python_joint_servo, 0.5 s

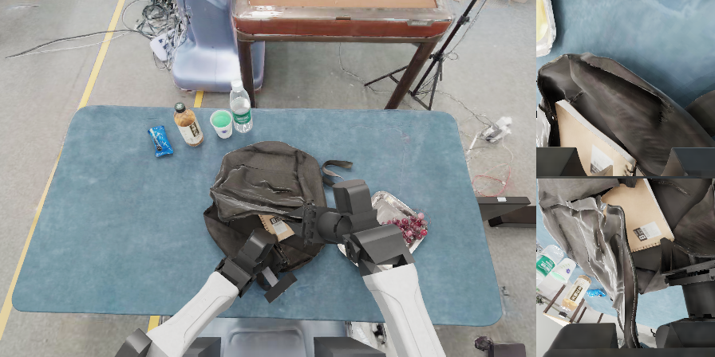R joints 14 94 95 -61 -22 114, 372 -55 256, 36 48 -80, -93 16 -33, 10. L joints -36 105 61 -11 13 102, 368 -19 36, 32 -51 -80, -50 63 -60, 24. Camera 200 -17 885, 39 1 -92, -1 -100 -1
right.servo_j([0.245, 1.646, 1.660, -1.057, -0.382, 1.987])
right.gripper.move(0.010)
left.servo_j([-0.636, 1.829, 1.057, -0.185, 0.222, 1.778])
left.gripper.move(0.024)

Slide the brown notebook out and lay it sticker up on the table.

right.gripper.move(0.000)
left.servo_j([-0.670, 1.797, 1.064, -0.174, 0.234, 1.730])
